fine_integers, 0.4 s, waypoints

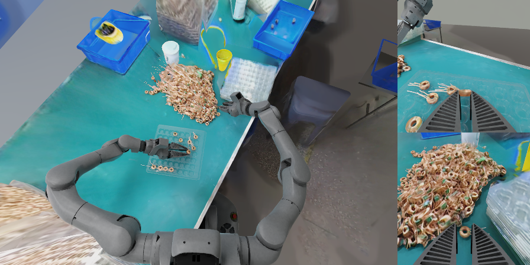R 750 -136 41, 50 50 -70, 71 -71 0, 27. L 447 69 33, 8 -86 -50, -100 -9 0, 19. Camera 51 5 1143, 42 0 -91, 3 -100 1
74996,-13594,4098,-24542,-10112,-10203,2686,44676,6891,3317,16669,-15232,9604,1862

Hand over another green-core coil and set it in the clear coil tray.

75217,-13356,3437,-24544,-10108,-10208,2788,44792,6917,3312,16671,-15256,9614,3822
